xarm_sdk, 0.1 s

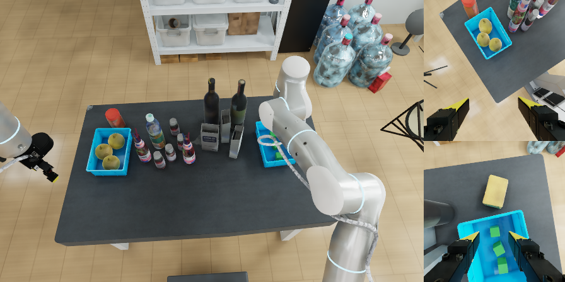R 813 -353 128, 12 2 -99, -13 -99 -3, 49. L 501 547 316, 0 1 -100, -54 -84 0, 81. Camera 95 -17 1204, 50 -2 -87, -4 -100 0
right.set_servo_cartesian([813.1, -353.3, 127.8, -178.1, -6.9, -7.9])
right.set_gripper_position(495)
left.set_servo_cartesian([501.2, 547.3, 315.8, -179.7, 0.2, -32.5])
left.set_gripper_position(811)

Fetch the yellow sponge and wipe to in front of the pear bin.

right.set_servo_cartesian([851.4, -363.6, 141.3, -177.2, -12.3, -13.5])
right.set_gripper_position(848)
left.set_servo_cartesian([501.3, 547.4, 315.8, -179.7, 0.1, -32.5])
left.set_gripper_position(807)
